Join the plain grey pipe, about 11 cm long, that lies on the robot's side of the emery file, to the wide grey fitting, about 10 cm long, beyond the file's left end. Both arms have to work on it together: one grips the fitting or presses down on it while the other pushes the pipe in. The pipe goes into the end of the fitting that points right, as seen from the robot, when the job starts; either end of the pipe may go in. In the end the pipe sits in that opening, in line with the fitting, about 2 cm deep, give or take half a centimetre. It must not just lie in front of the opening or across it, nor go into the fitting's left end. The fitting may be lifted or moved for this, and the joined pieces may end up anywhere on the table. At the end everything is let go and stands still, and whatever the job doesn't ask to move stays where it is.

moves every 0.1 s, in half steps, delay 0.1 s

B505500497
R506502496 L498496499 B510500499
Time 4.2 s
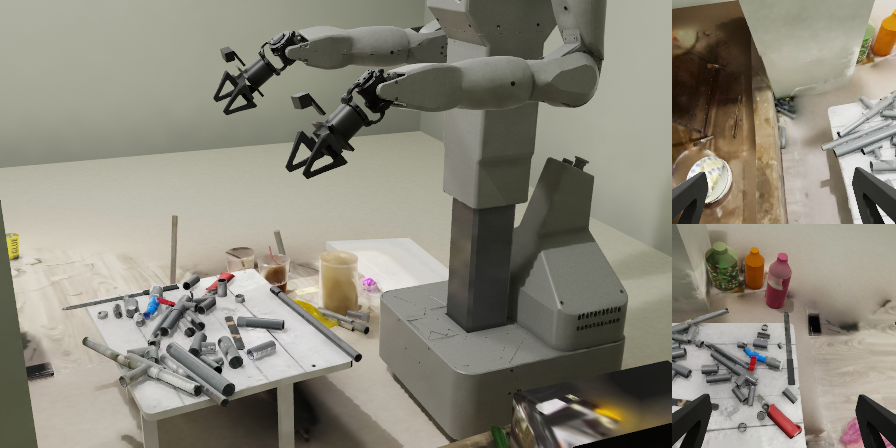C520 R427602740425562478462486592089e570572789 L481605605431562462463515592089e617572669 E500571

R506502496 L498494499 B514500499
R505502498 L499496497 B518500500
R503502499 L499496497 B519500500
B519500500
B520500500
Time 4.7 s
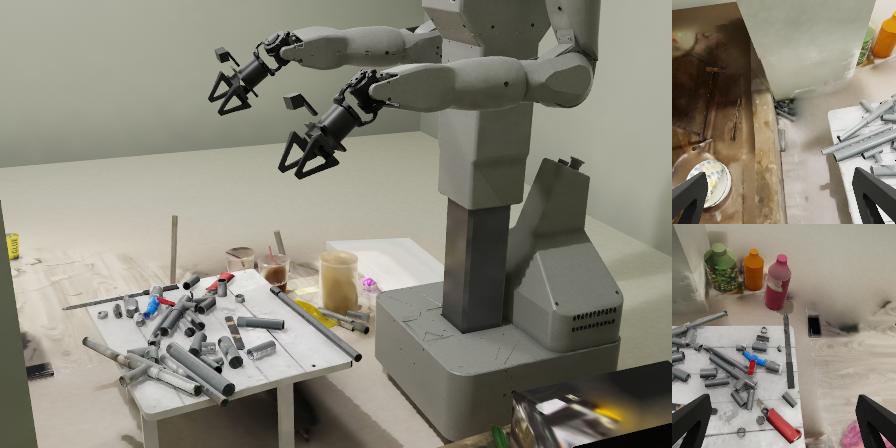C520 R422602739425562478462486592089e566572787 L476605603431562462463515592089e613572667 E500571

B520500500
B520500500
B520500500
B519500500
B519500500
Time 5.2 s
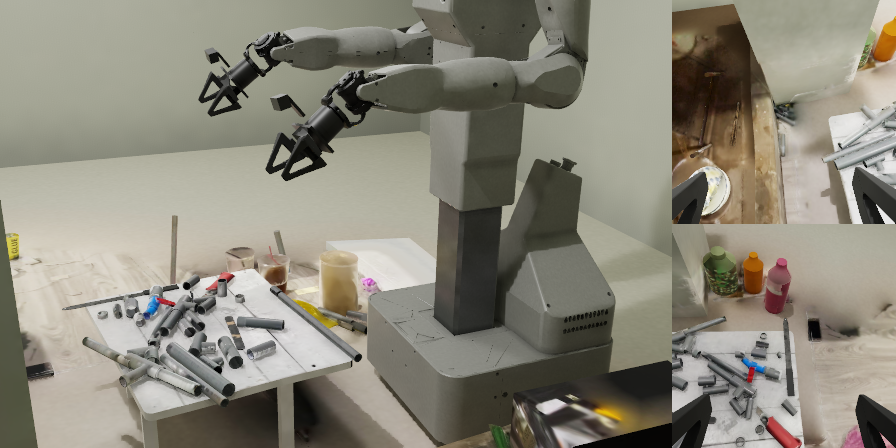C520 R416602736425562478462486592089e560572785 L470605600431562462463515592089e607572665 E500571

B519500500
B519500500
B520500500
B520500500
B520500500
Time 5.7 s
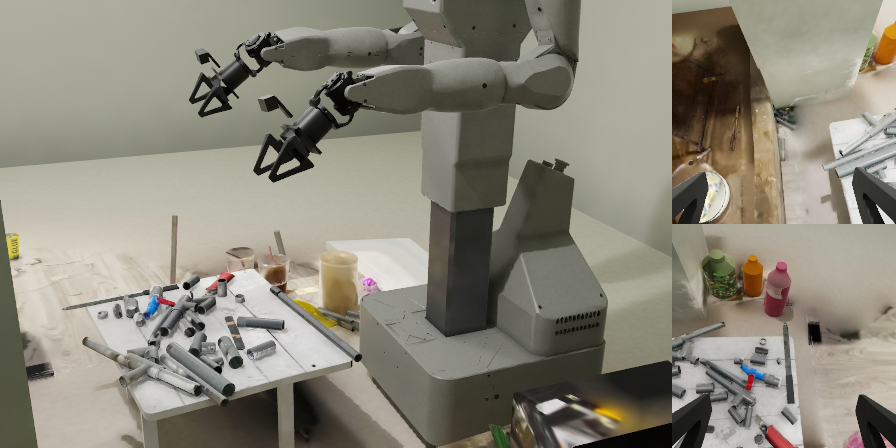C520 R411602734425562478462486592089e555572783 L465605598431562462463515592089e602572663 E500571

B520500500
B520500500
B519500500
B519500500
B519500500
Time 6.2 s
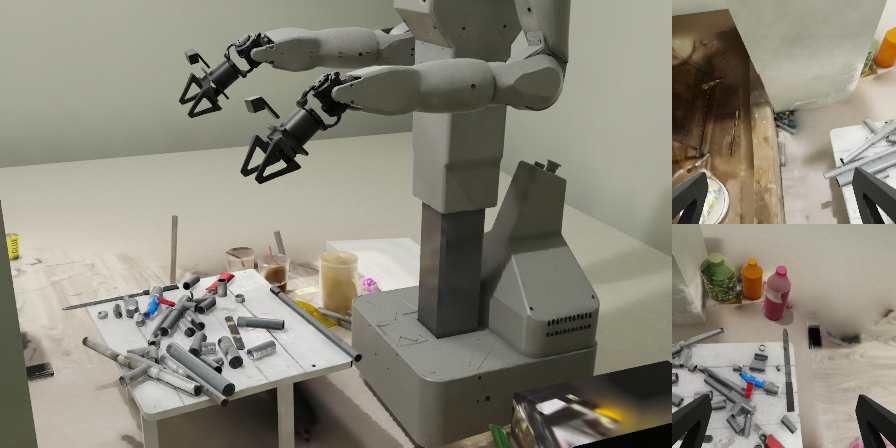C520 R406602732425562478462486592089e549572780 L460605596431562462463515592089e596572661 E500571

B519500500
B520500500
B520500500
B520500500
B520500500
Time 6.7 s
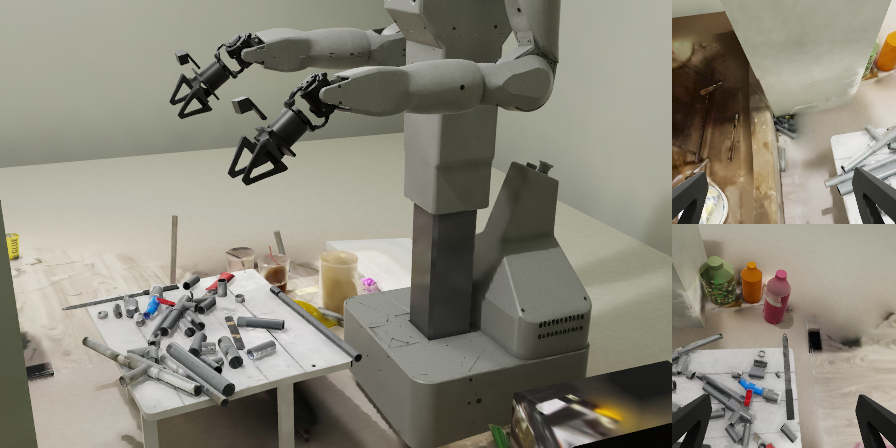C520 R400602730425562478462486592089e543572778 L454605594431562462463515592089e591572658 E500571

B520500500
B520500500
B515500500
B510500500
B505500500
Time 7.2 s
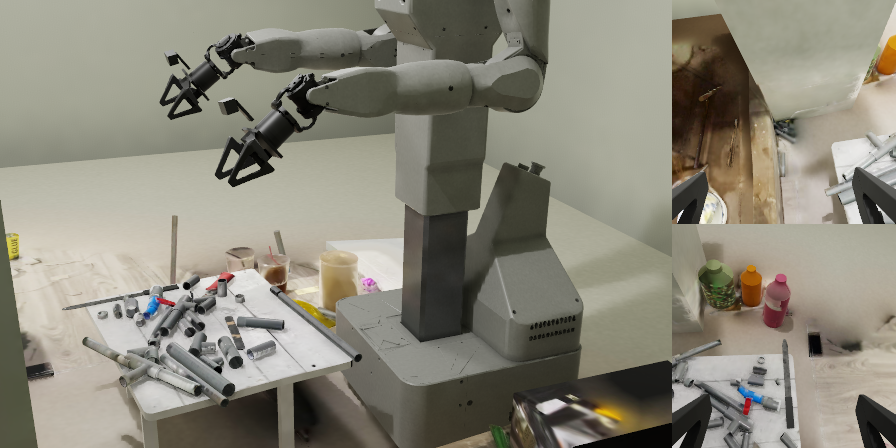C520 R395602728425562478462486592089e539572776 L449605592431562462463515592089e586572656 E500571

hold
hold
hold
R506508496500494500461 L500510506500504500464
R509518493503486499461 L497520512501508498464
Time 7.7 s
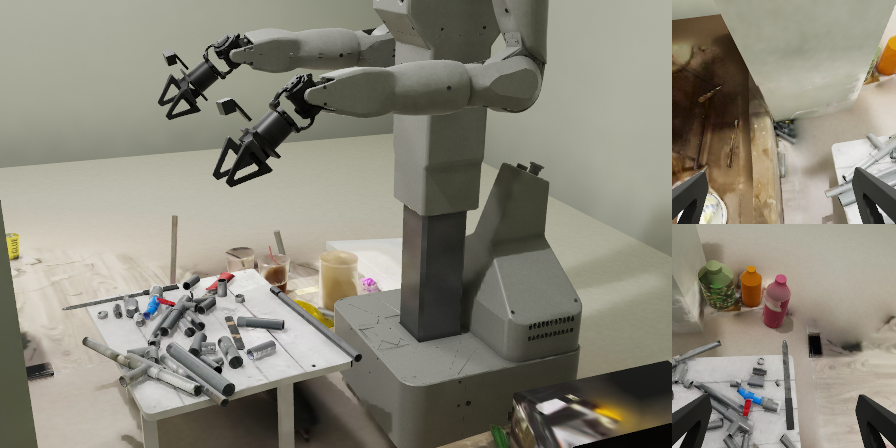C520 R395602727425562478462486591076e538572778 L448605592431562463464515592076e586572655 E500571

R517534489505476498474 L496532520501514496477
R521548495507472498495 L498542523500518496500
R524556499509468499500 L497548525500520496500
R526560495510466497500 L499554525498520493500
R526560495510464497500 L499556525498522493500
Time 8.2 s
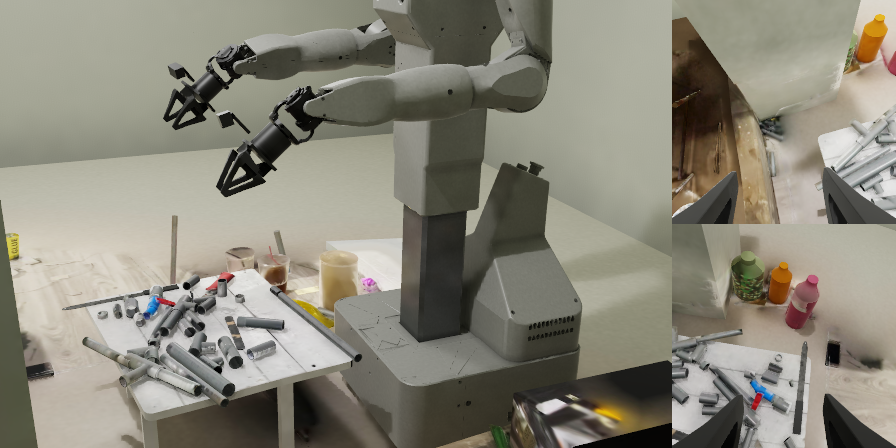C520 R401614722435564459437484576049e534569790 L447616600429566475480515597052e588571650 E500571

R521556495509464499500 L496554526500522496500
R521554495509464499500 L496550522500522496500
R517550494509464499500 L495550524498522495500
R514548491506464500500 L494550526498522495500
R514550492506464500500 L495550524500520496500
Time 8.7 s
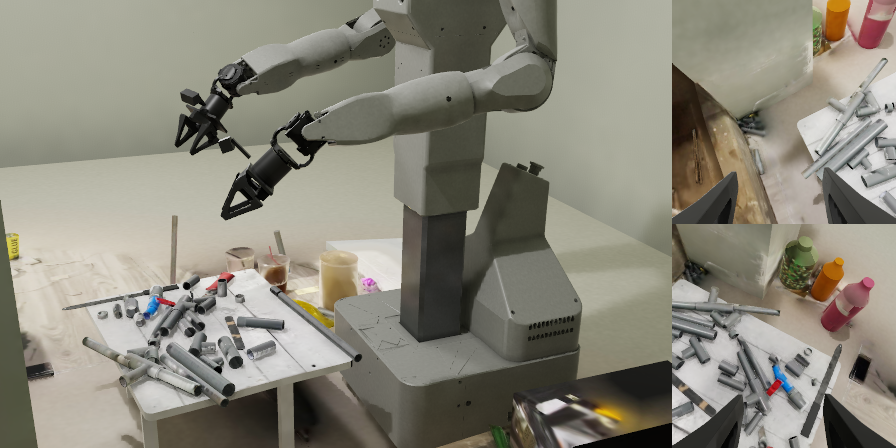C520 R408626718450568445417482553049e527566800 L446628608428568488498515599052e588570644 E500571

R516552493509464499500 L495550524500522494500
R516550491509464499500 L495550524500522494500
R513548490506464500500 L493550523500522496500
R513548490506466500500 L492550520500520496500
R514550491509466499500 L494552526500522496500
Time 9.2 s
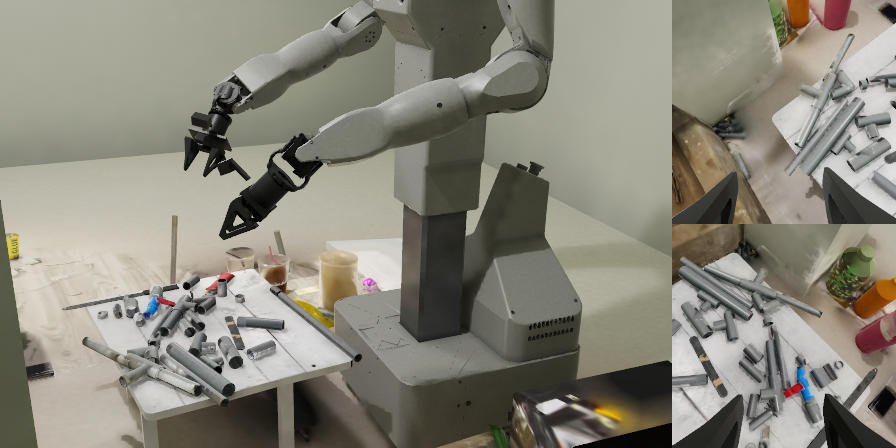C520 R415640714471571436405482524049e517563803 L445641616430572502518514597052e584569639 E500571

R516548487507464498500 L492550525500522496500
R513548488506464500500 L492550525500522496500
R509546488506466500500 L493550523500520496500
R511548487507466498500 L492548525500522496500
R515548484507464498500 L492550525500522496500
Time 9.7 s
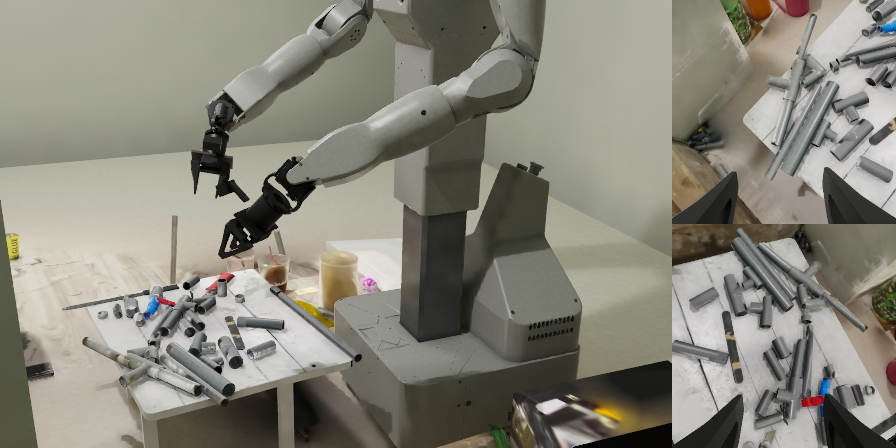C520 R421653712493576435402483491049e507562798 L444654624435574516537512592052e576568636 E500571

R514546480504464500500 L490548526500522496500
R517546474504464500500 L490548526500520496500
R516548476504466500500 L488548532500522496500
R518548475505464498500 L488548536502522494500
R517546472505464498500 L487548534502522494500
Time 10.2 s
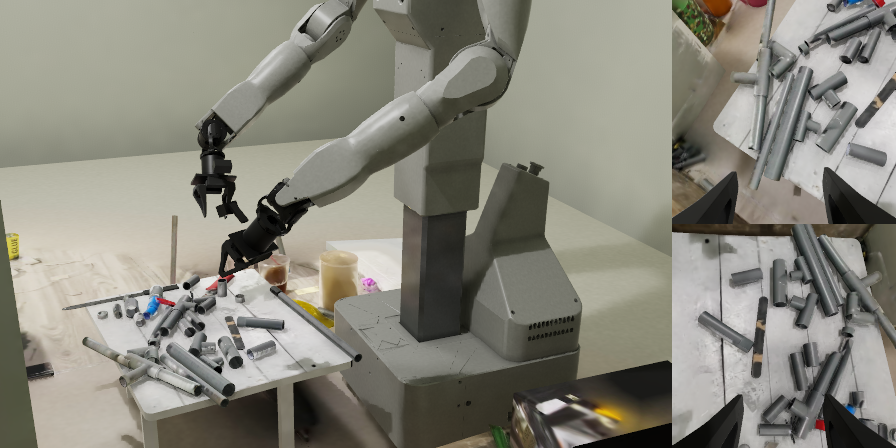C520 R428667709514579440410486460049e496560784 L444668631443578528554510583052e564566635 E500571

R515544472504464500500 L485546528501520496500
R516544470504464500500 L486546531501520496500
R518546471505464498500 L486548535501522496500
R519546469505464498500 L487548538500522496500
R519544462505462498500e464506377 L484544537500522496500
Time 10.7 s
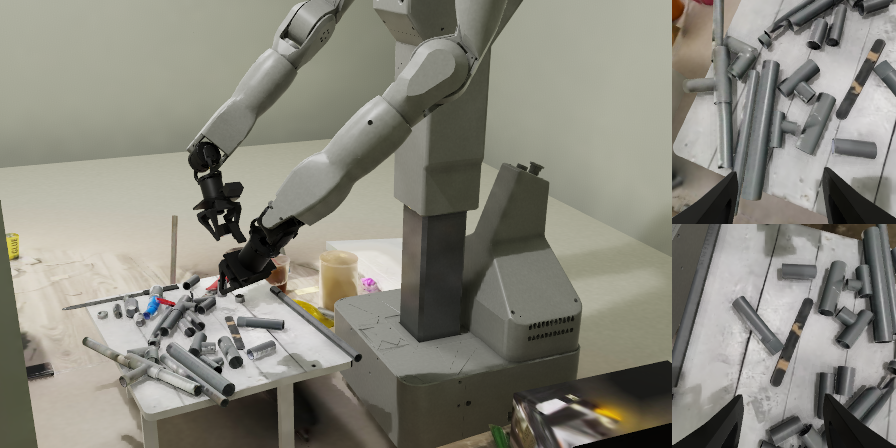C520 R434679706534581452427491432049e487559762 L443680638453580538569507572052e548565639 E500571

R517550462504462500500 L482548536501522496500
R522556466504466501500 L494564532502522494500
R513542477503478497500 L495546519501512498500
R513544477501478496500e497544464 L491544522501514498500
R519554495506472502500e500548468 L497554531501520496500
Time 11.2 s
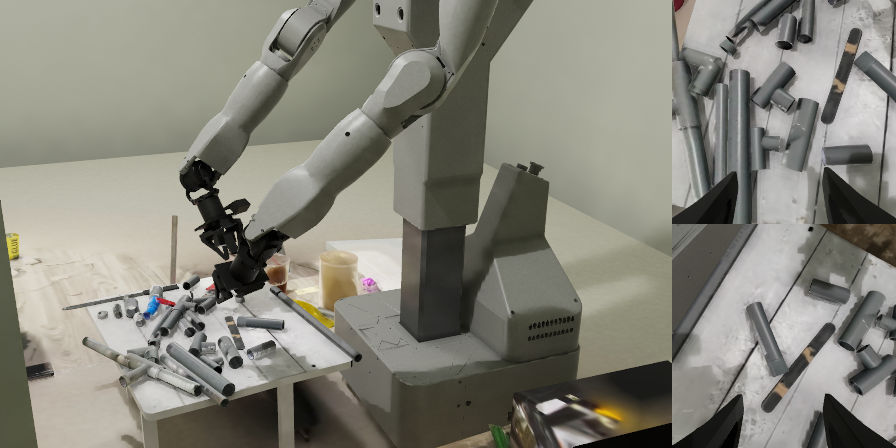C520 R439689700546583467449494414049e482564742 L441690647463580546581504559052e540573641 E500571

R516546491503478497500 L501548513500514496500
R518542477502478494500 L489536517501510498500
R512542475501476496500 L485534528502514501500
R508542480502478501500 L504552517500514496500
R512540485503480499500 L500544515499512497500
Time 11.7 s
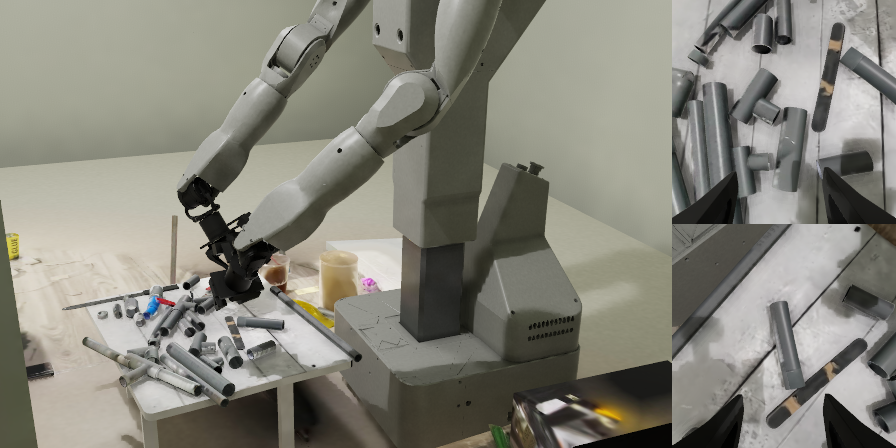C520 R442696697552582477464497407049e482572739 L440697651470581550587501550052e538582640 E500571

R511536494503484499500 L497534512501510498500
R512532492500488500500 L494526510501508498500
R510530502501490498500 L494522509500506500500
R508524507503490499500 L494518509500506500500
R504524501500492500500e492526514 L498520510500506500500e496524500
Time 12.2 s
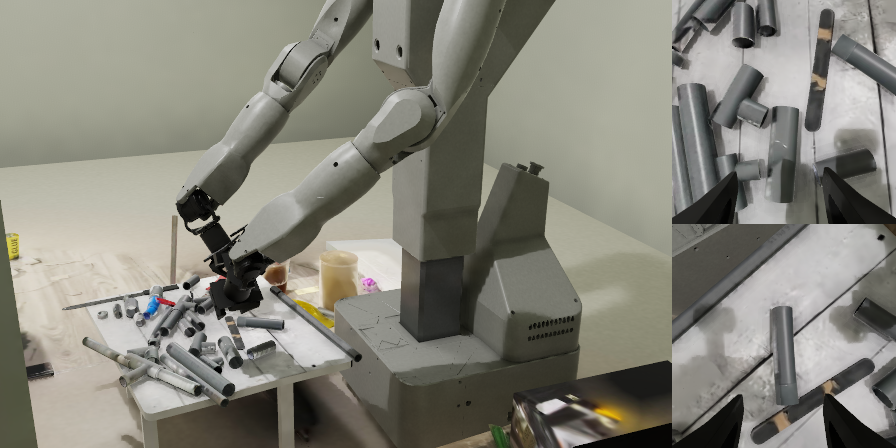C520 R445702695555582486477500403049e483582741 L439702653474581552590501544052e538590640 E500571

R506522500500492500500e492522510 L504524506501506498500
R499518497500492500500 L502520507501506498500
R486504497 L501512503e501520496
R486504497 L494506504
R494506504 L500506500
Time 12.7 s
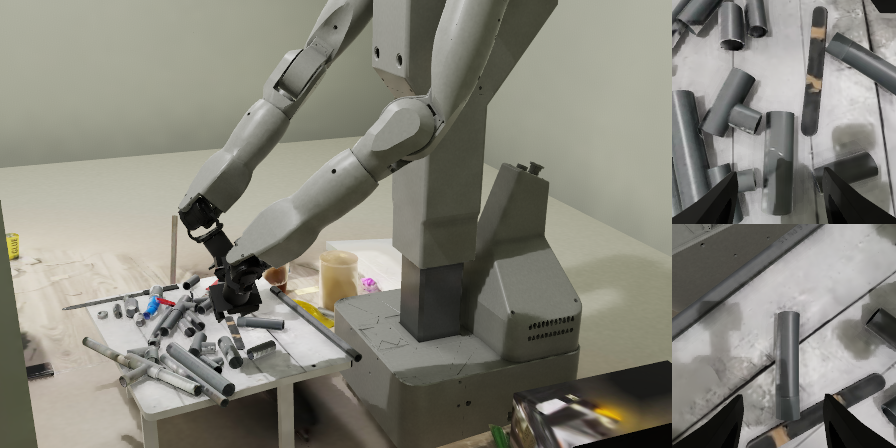C520 R447704694556582489481499402049e483586744 L439704655476581553591500541052e537593640 E500571

R497504503 L501504503
R497504503 L502504501
R497504503 L500504500
L500504500
hold
L503504499
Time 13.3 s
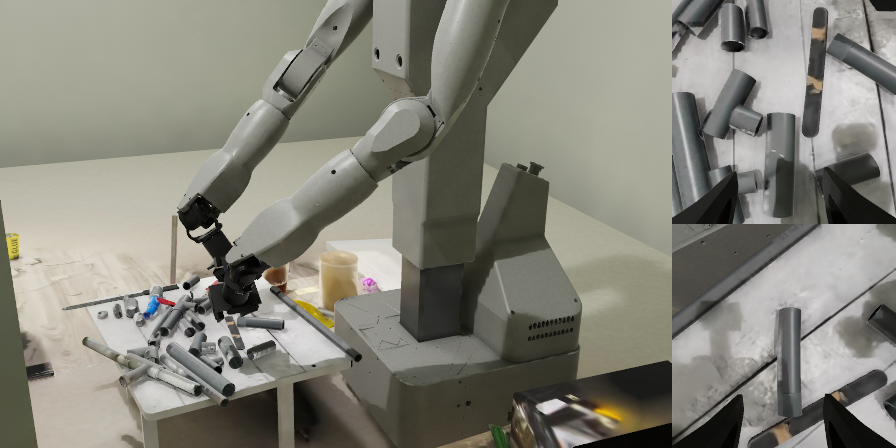C520 R446704695556582489481500402049e483586744 L439704655477582553591499541052e537594640 E500571

L502504501
L500504500
L500504500
hold
hold
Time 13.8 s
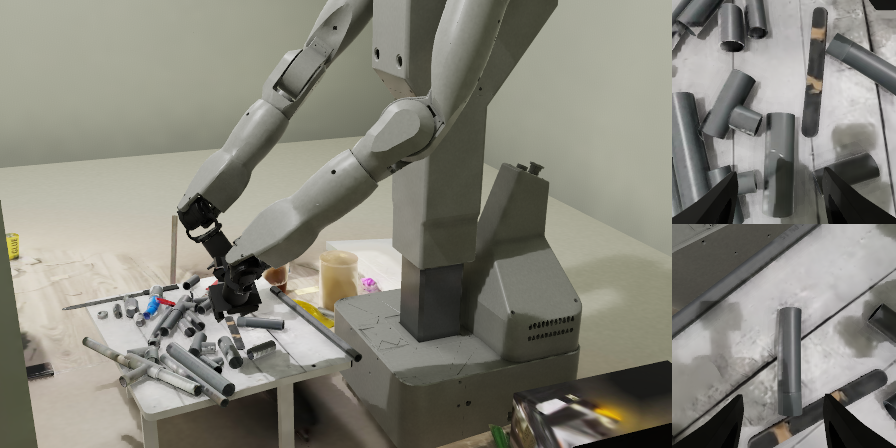C520 R446704695556582489481500402049e482586744 L439704655477582553591499541052e537594640 E500571

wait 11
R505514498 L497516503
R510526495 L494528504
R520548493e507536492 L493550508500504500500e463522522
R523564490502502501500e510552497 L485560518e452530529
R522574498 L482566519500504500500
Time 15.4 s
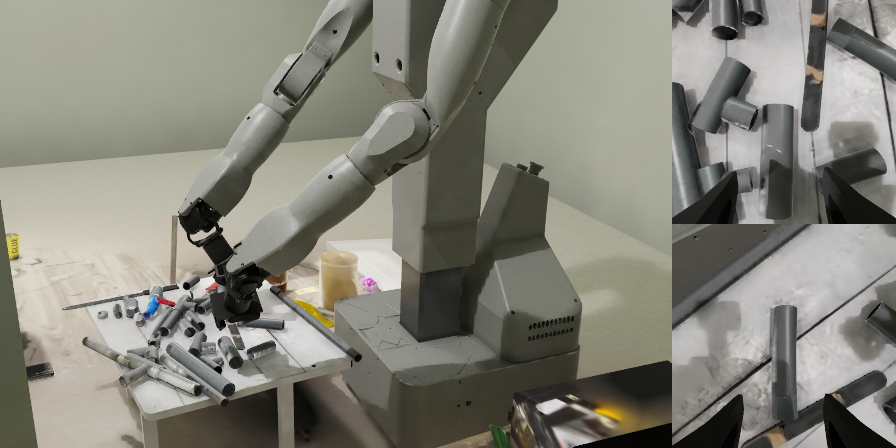C520 R447710695555583489480500402049e483590743 L440712654478582553592498540052e533596642 E500571

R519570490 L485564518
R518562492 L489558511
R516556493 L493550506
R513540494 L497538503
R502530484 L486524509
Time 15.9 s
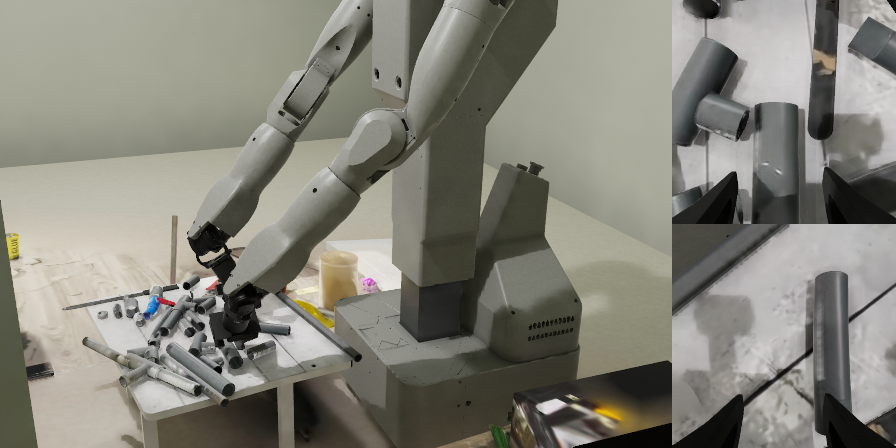C520 R451722694556582490480502402049e485599739 L437722657478582553592500538052e525601648 E500571

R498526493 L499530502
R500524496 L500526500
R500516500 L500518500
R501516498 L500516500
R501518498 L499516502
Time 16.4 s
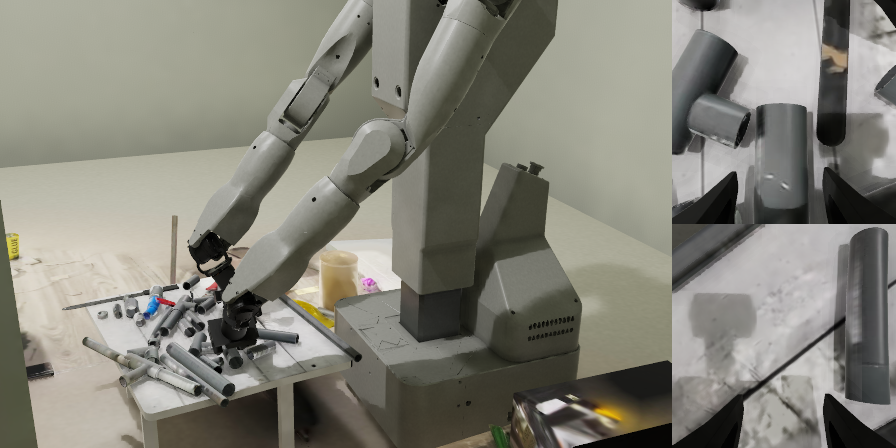C520 R451726692556582489481500402049e485603738 L438727657479582553592499539052e524606648 E500571

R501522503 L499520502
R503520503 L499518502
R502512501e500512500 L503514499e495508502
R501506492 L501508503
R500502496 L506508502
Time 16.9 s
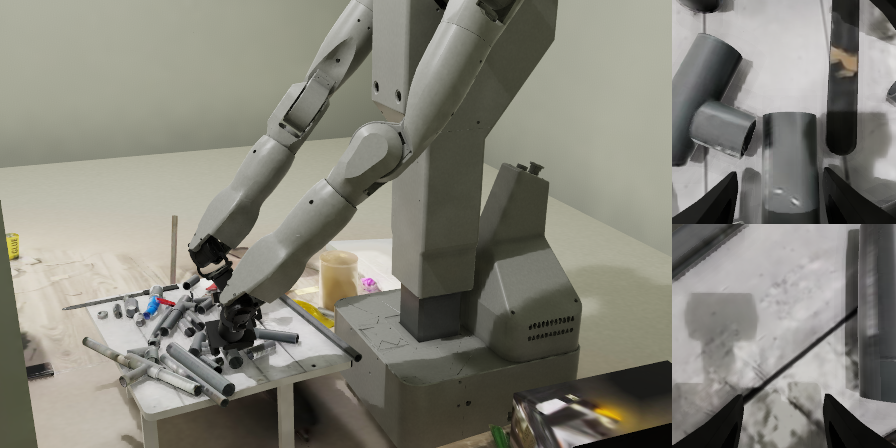C520 R451729694556582489480501402049e485605738 L436728658478582553592500538052e523607648 E500571

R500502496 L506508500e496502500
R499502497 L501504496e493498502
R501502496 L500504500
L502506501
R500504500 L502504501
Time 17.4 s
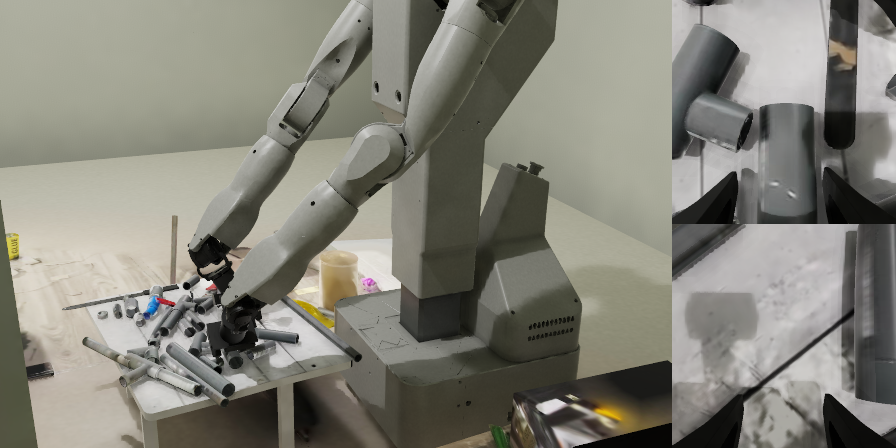C520 R451729693555582489480500402049e485605738 L437729657478582553592500539053e524608648 E500571

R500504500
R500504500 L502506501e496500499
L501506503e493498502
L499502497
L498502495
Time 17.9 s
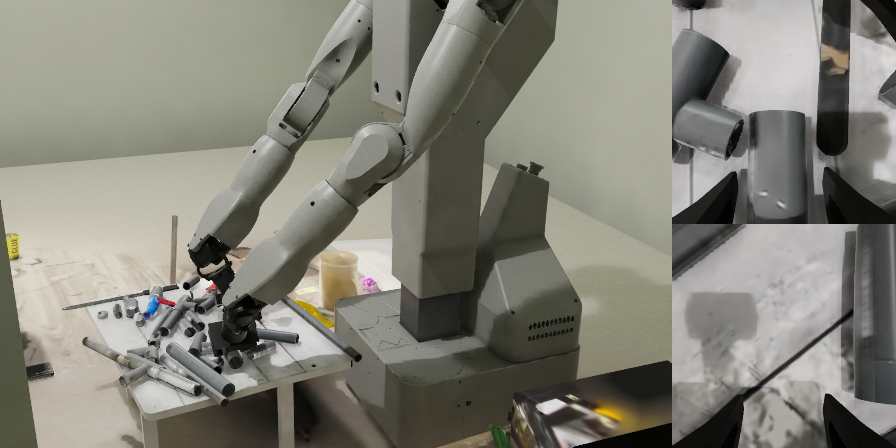C520 R451729693555582489480500402049e485605738 L437729658479582553592499538053e524608649 E500571

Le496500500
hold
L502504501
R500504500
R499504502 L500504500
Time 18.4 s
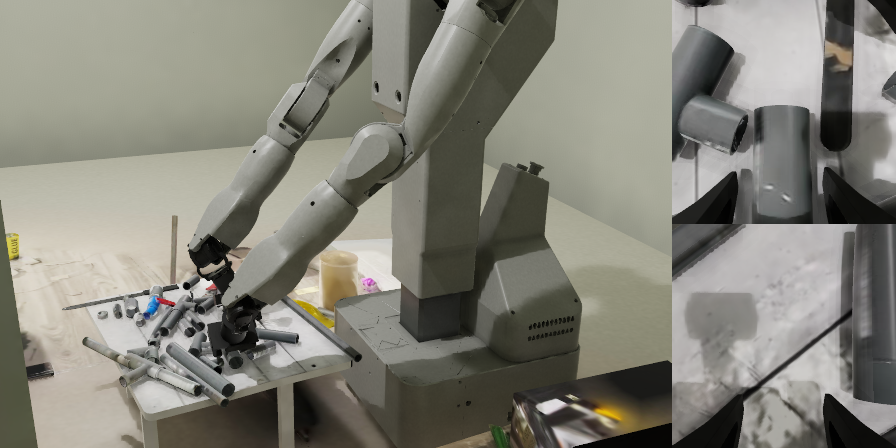C520 R451729693555582489480500402049e484605740 L437729658479582553592499538053e524608648 E500571

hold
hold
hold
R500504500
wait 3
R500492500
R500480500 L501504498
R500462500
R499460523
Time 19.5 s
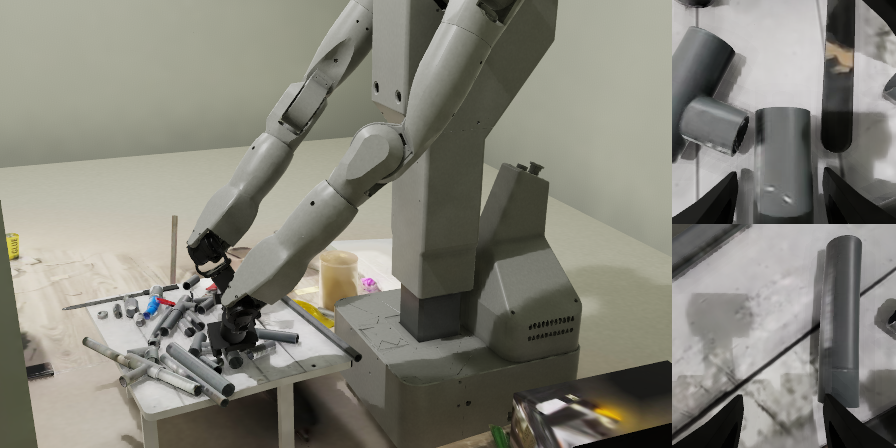C520 R451723689555582488481499402049e483606747 L437729658479582553592499538053e524608648 E500571

R511470504501506498500
R519478473500508500500
R530490445500508500500
R539496427496506499500
R535516438
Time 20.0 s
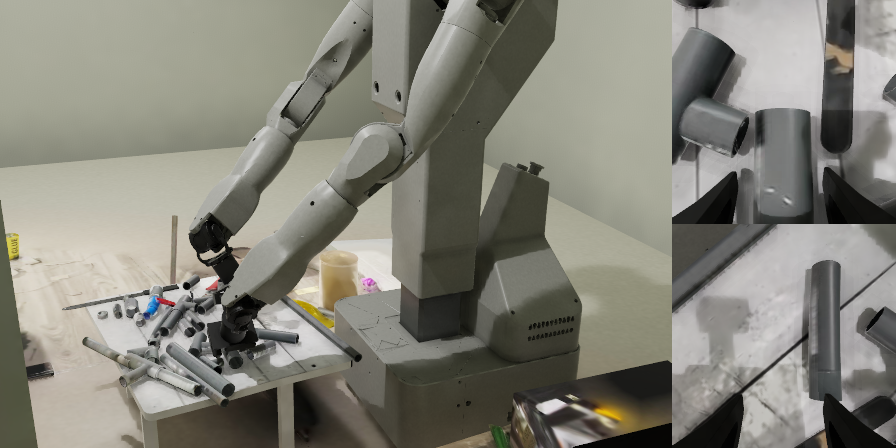C520 R454717684554583487475501403049e483608756 L437729658479582553592499538053e524608648 E500571

R530530451499504497500
R519530469
R513530484
R502526490e503496460
R499524497e501494464
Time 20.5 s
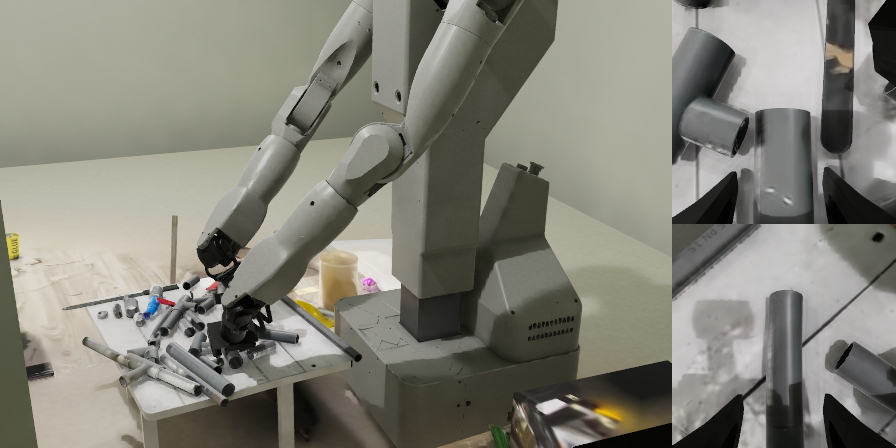C520 R459725678555582485473501404049e486607742 L437729658479582553592499538053e524608648 E500571

R497518497e504496467
R498514493
R500516494
R502516494
R505516493e515500456
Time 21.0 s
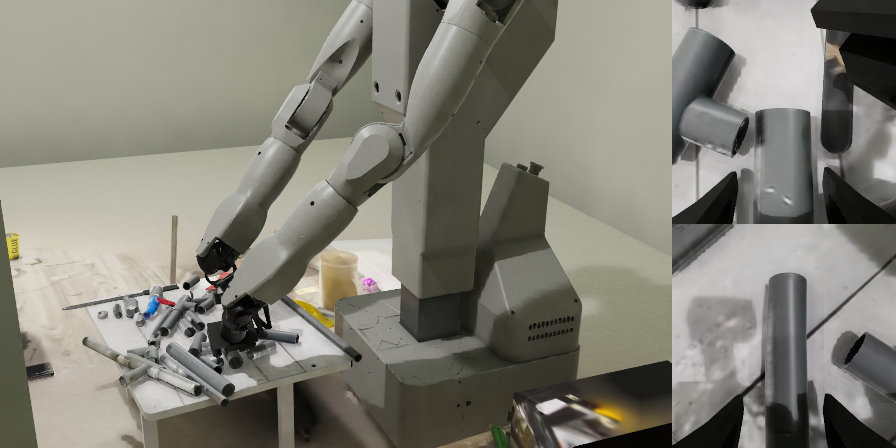C520 R458728679555582485472501404049e488605733 L437729658479582553592499538053e524608648 E500571

R504510489e507506483
R503508493 L503506499e504508495
R500508504 L506508496e493500502
R499504504e496506516 Le493498502
R502502494 L499500504e493496502
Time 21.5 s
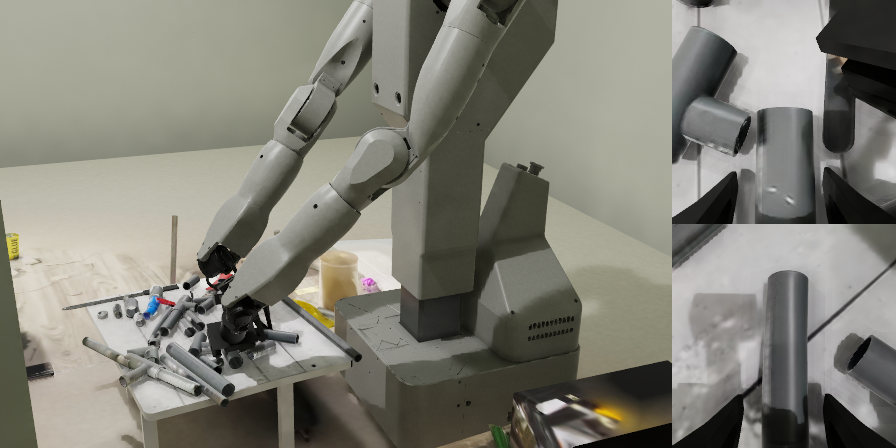C520 R459728675555582484473500404049e490605727 L437729657478582553592500539053e526610647 E500571

R498508510 Le493496502
R499504504e498506516 Le491496501
R503498486e495508524 Le491494501
Re496506516 Le491496501
R493502506 Le491494501
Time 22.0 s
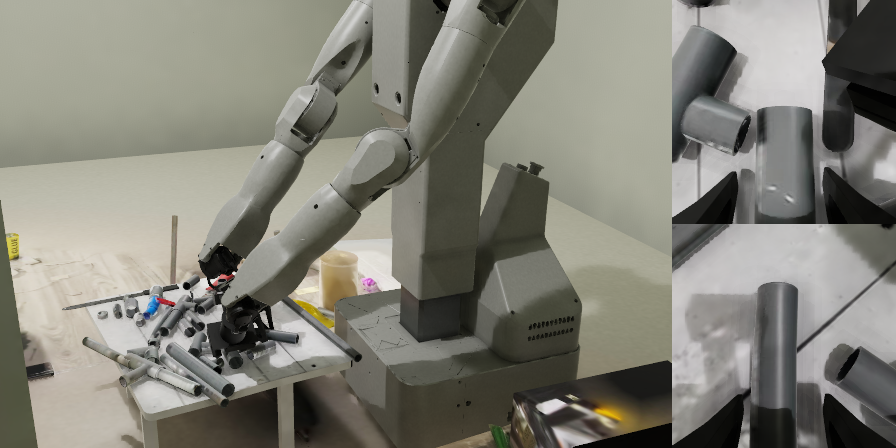C520 R460728675556582484473499404049e489605728 L437729658478582553592500538053e526610647 E500571

R494506510 L502504501e489494500
R500506506 Le489494500
R506502496
R504500495e501504509
R502500494e501504509
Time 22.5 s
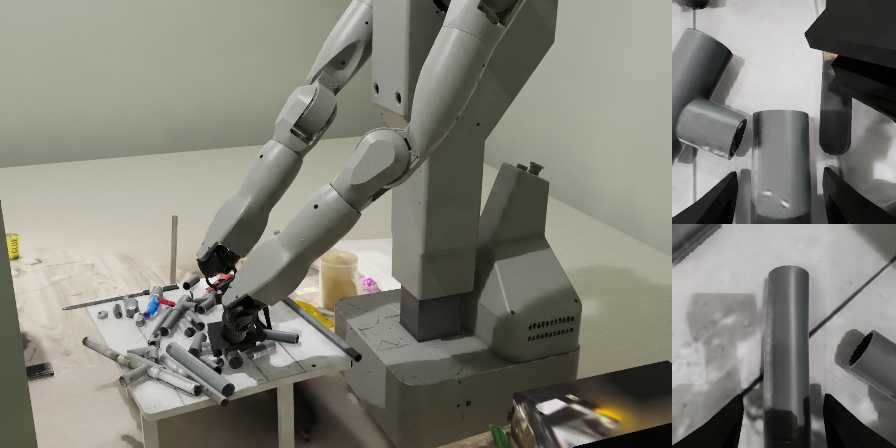C520 R458729677555582485473500404049e489605728 L437729658479582554592499538053e526610648 E500571

R501502496
R498504506
R499502504
hold
hold
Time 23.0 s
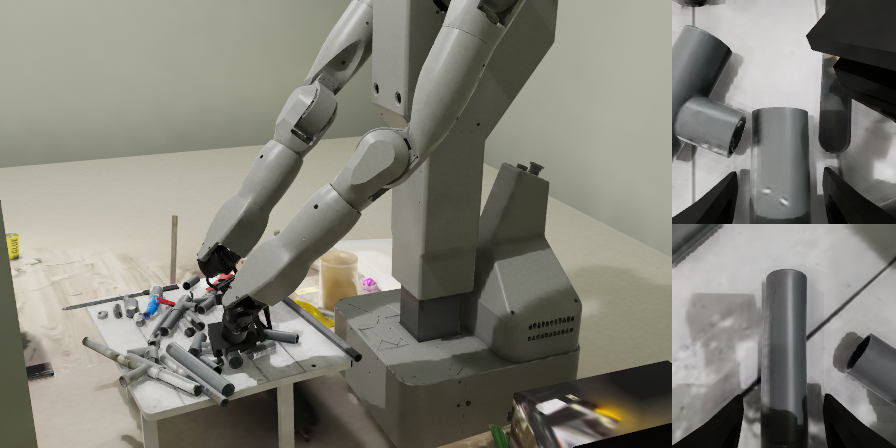C520 R458729677555582485473501404049e489605728 L437729658479582553592499538053e526610648 E500571

hold
R499502497500502500460 L500502500500502500460
R500502500500502500460 L500502500500502500460
R500502500500500500464 L498502499500500500461
R500502500500500500475 L500502504500500500468
R500502500500500500475 L500502504500500500468
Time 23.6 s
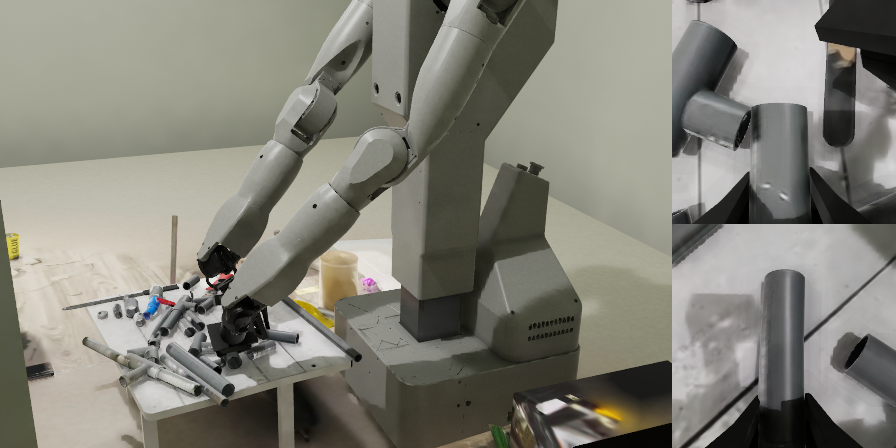C520 R458729677555582485473500404026e489605728 L437729657479582553592499538033e525610647 E500571

R500502500500500500475 L500502500500500500468
hold
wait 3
R500482500 L499482502
R500462500 L499464502
R499428508498504499490e419504692 L506446502
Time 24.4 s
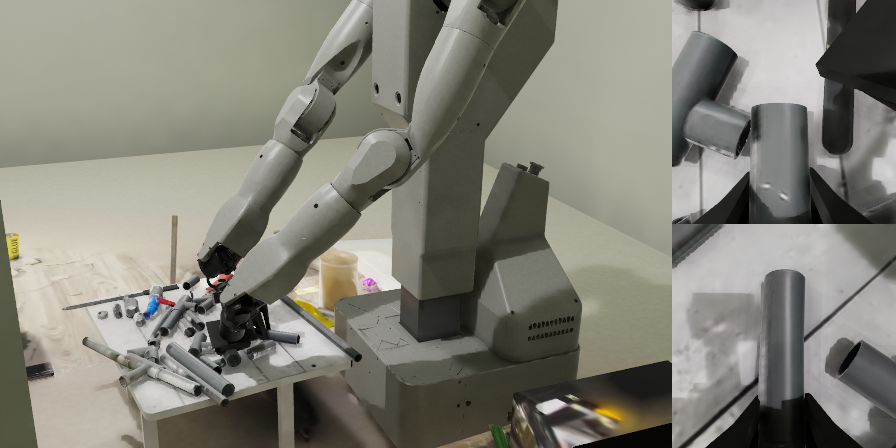C520 R460727673555582484474499404026e486605734 L435725660479582554593500537033e530611645 E500571

R492438527e436500660 L516466487
R491422535502506501490e439494661 L518456486
R494430526e455492626 L514472491
R498446538498516499490e470494626 L528472511505498504490
R498470555498526499490e487498626 L555486517506494502490
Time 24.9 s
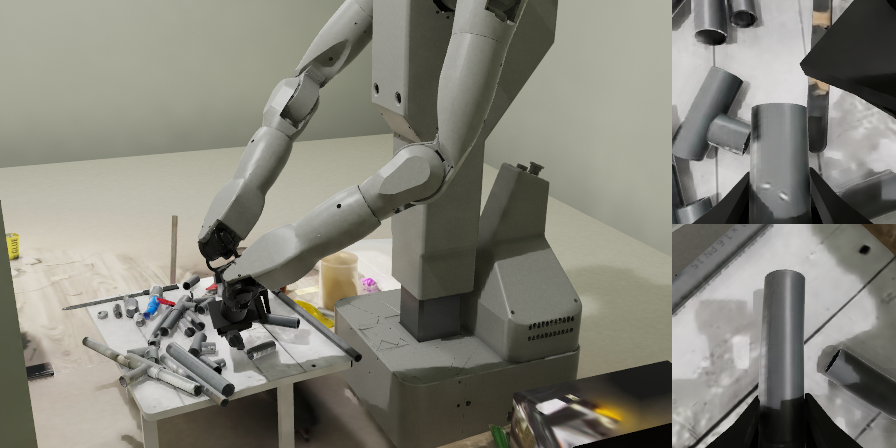C520 R459714676554582482469500405026e477605759 L438715659478581554592500538033e546617638 E500571

R496492565502526501490 L563490525506496502490
R504510577504526500490 L579510518503496499490
R510510568503526499490 L576510519504494500490
R509504553499524497490 L563502520505494504490
R505502553499524497490 L569504522504494501490
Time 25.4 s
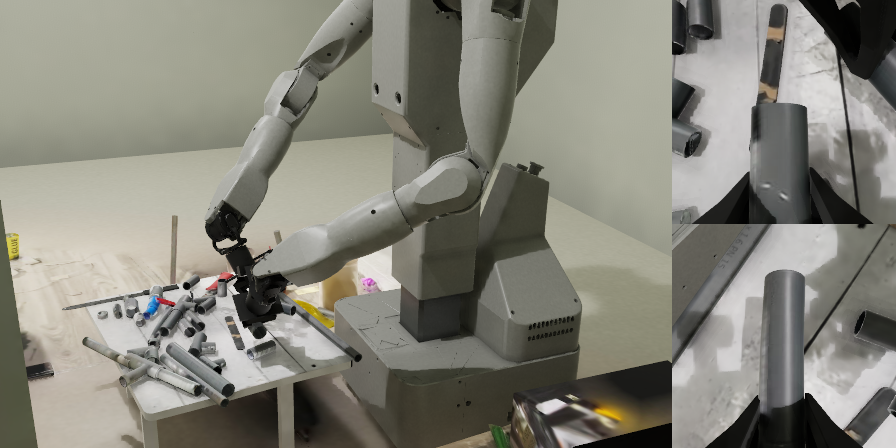C520 R458713690548583471448500414026e477604781 L453713666474578557591500542033e564621636 E500571

R502502556500528500490 L572506524504492501490
R503504557500526500490 L567504522504492501490
R506508567503524499490 L572508524504494500490
R507508565501526498490 L574506525506494502490
R505504553500524500490 L565502521506494502490
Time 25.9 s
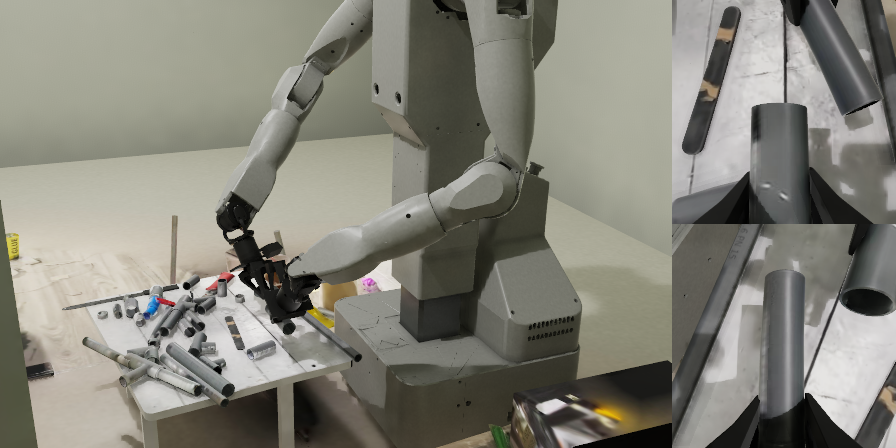C520 R458713701540582460430499428026e481603797 L468713673469576558588500547033e581623637 E500571

R505504560501526498490 L568510524504494500490
R505502560501526498490 L566514528504494501490
R504502555500524500490 L557512529506494502490
R510516540503518499490 L537524525
R515522517501512498490 L512532520
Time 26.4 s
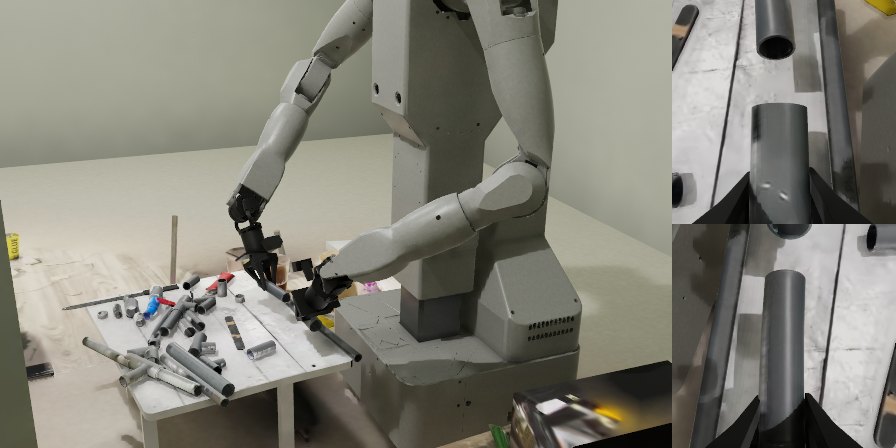C520 R458714714531583453417500444026e486601809 L483716680467573559586498551033e593623640 E500571

R516522502500508500490e523518501 L490528513
R516516493498508499490e522518498 L486520514
R515516495498506499490 L493516512
R514516497 L496514511
R509516493 L495514507
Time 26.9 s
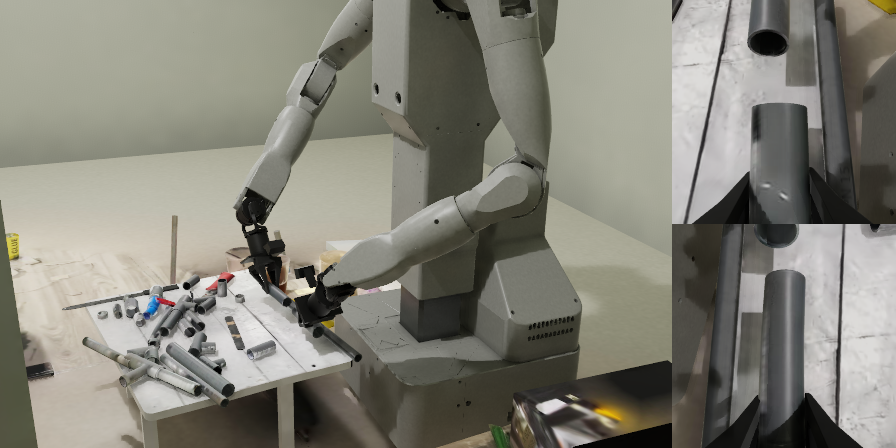C520 R460718714529582451414499449026e490603810 L481721681466573559586498552033e592624642 E500571

R507514488 L493514506
R510512487 L491512507
R511512487 L493512508
R509510493 L493508506
R505508498 L497504503
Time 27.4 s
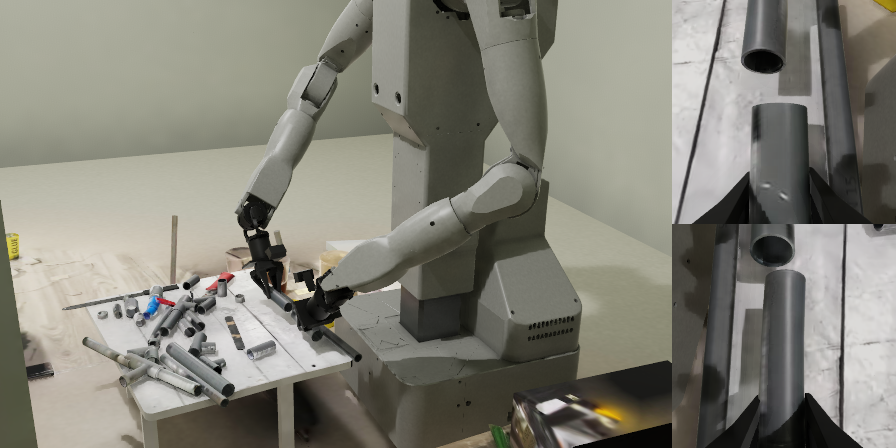C520 R461720711529582451414500449026e490605808 L481724683466573559586498552033e590624644 E500571

R504504500
R504504500
R504504500
R504504500
R504504500
R504502500
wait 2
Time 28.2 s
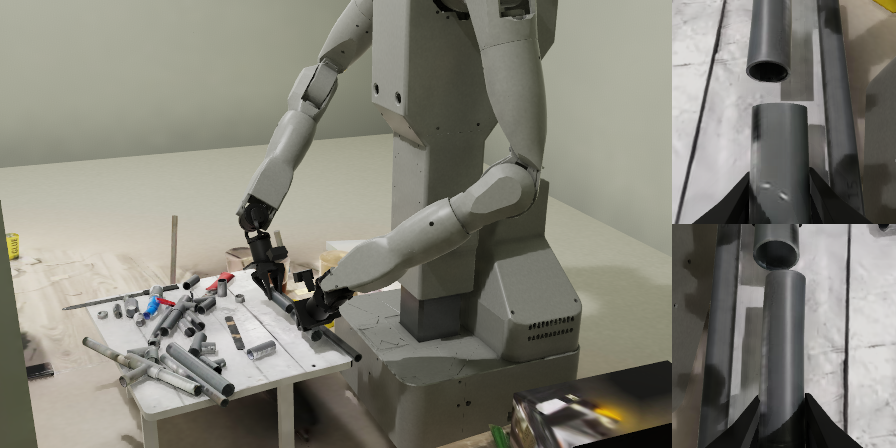C520 R461720711529582451414499449026e491605808 L480724683465573559586499552033e590624644 E500571

hold
R503502497
R508504495
R508502495
R514502492
R514502491
R512502492
R513502490
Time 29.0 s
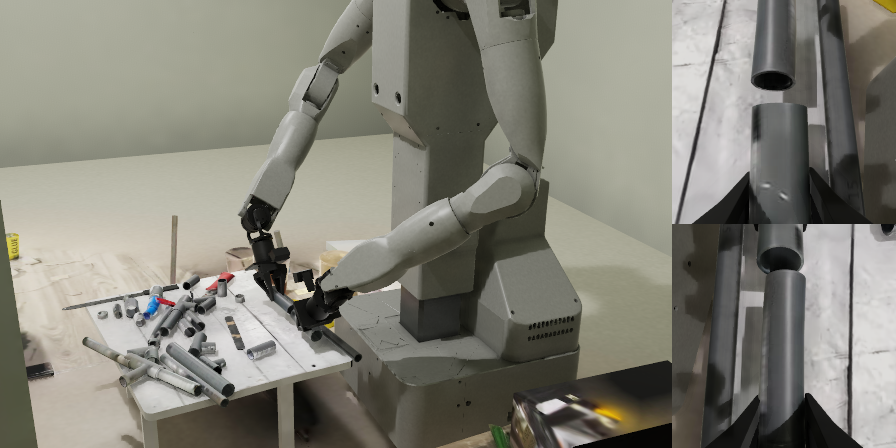C520 R463721710529582451414499449026e491605807 L480724683465573559586499552033e590624644 E500571

R511502487
R510504487
R512504485
R509506488
R507508492
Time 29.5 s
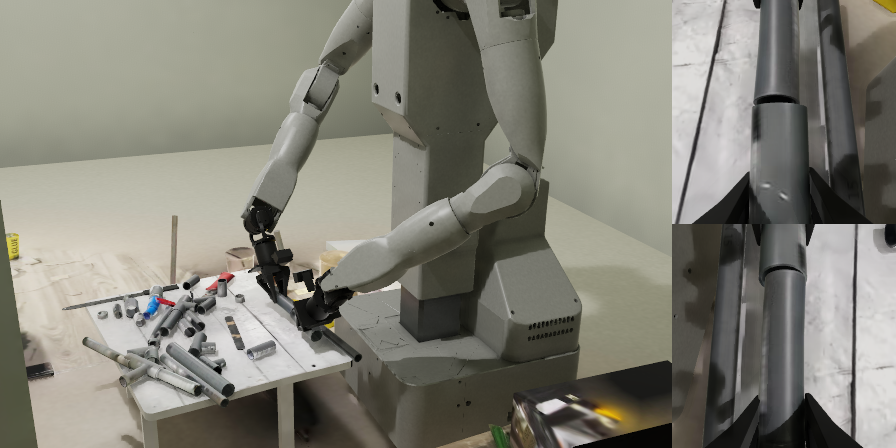C520 R465721707529582451414499449026e492606806 L480724683466573559586499552033e590624644 E500571

R507508494
R507510492
R509510488 L498502499498498499490
R510510487 L500506500496498499490
R512510485 L500508500494500498490
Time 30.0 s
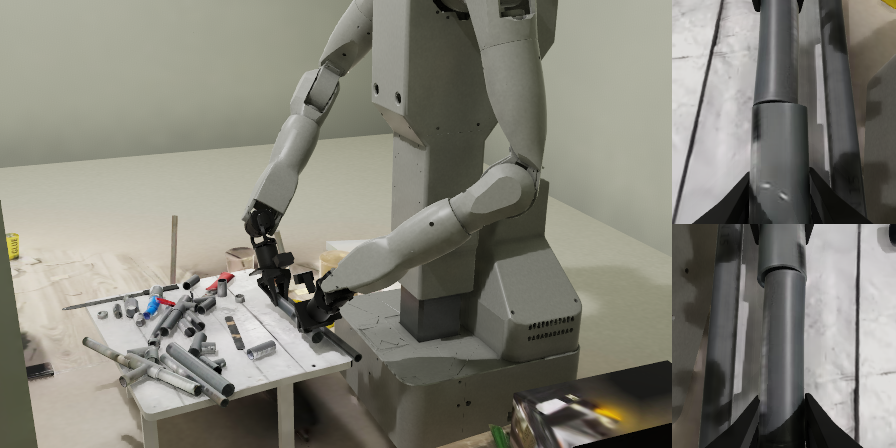C520 R465723706528582451414499449026e492607804 L481725682466575557585499552033e590624644 E500571

R512512485 L499508502493500495490
R511512487 L499506504495500496490
R510510487 L496506505494500498490
R510512487 L495508507493500495490
R511510489 L495504509495500496490
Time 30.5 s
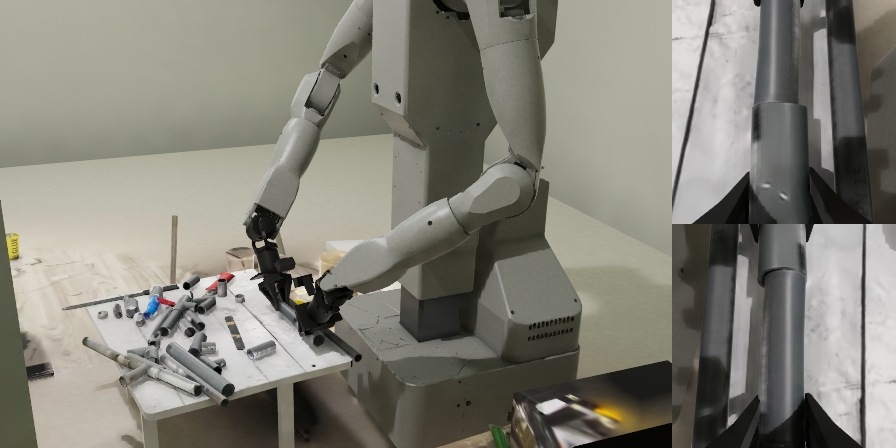C520 R466726705528583452414499449026e493609802 L481728681469579552585499553033e589624644 E500571

R511510489497498497490 L495504509494500498490
R511510487 L495506509493502497490
R510510487 L496508511
R500500500500500500490 L500500500
R500500500 L500500500
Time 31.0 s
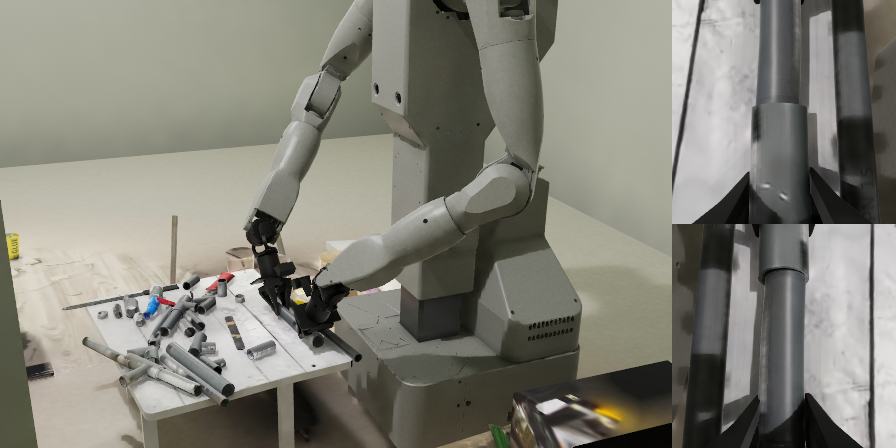C520 R466728706528583452414499449026e493610800 L481729681471583549586499552033e588625645 E500571

hold
hold
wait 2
R496496505 L505500493
R490492515 L507496488
R486478525 L509484488506500502490
